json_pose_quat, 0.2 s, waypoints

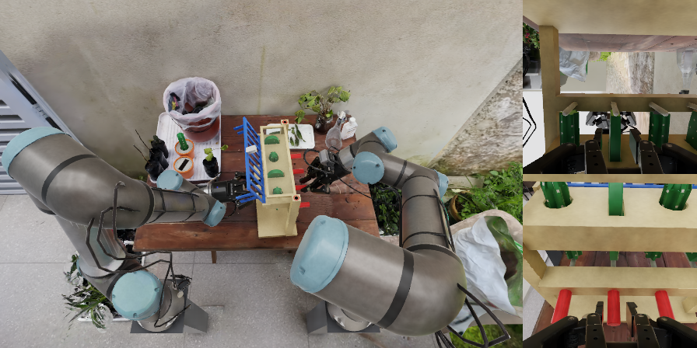R 357 -167 156, -5 64 -77, 100 7 0, 31. L 346 -23 166, 9 -99 11, 100 9 0, 36. Camera -134 -17 1036, 52 0 -85, 0 -100 0
{"right": {"position": [0.357, -0.167, 0.156], "rotation": [0.251, -0.642, -0.687, -0.232], "gripper": 0.031}, "left": {"position": [0.346, -0.023, 0.166], "rotation": [0.548, 0.451, 0.493, -0.503], "gripper": 0.036}}

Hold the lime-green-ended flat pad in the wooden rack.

{"right": {"position": [0.357, -0.156, 0.143], "rotation": [0.252, -0.639, -0.688, -0.233], "gripper": 0.030}, "left": {"position": [0.348, -0.062, 0.165], "rotation": [0.550, 0.451, 0.492, -0.502], "gripper": 0.015}}
